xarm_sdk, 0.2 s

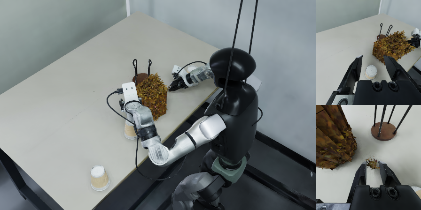R 364 -126 41, 68 36 -64, 46 -89 -1, 26. L 345 171 210, 71 -50 -49, -57 -82 1, 50. Camera -321 786 1145, 44 -52 -73, -76 -65 0
right.set_servo_cartesian([364.3, -126.2, 41.1, -178.8, -50.5, 26.2])
right.set_gripper_position(266)
left.set_servo_cartesian([344.6, 171.0, 210.5, 178.8, -60.4, -33.5])
left.set_gripper_position(513)

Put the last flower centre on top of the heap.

right.set_servo_cartesian([370.5, -127.6, 52.3, -179.7, -52.6, 26.6])
right.set_gripper_position(224)
left.set_servo_cartesian([344.6, 171.0, 210.4, 178.7, -60.3, -33.5])
left.set_gripper_position(516)
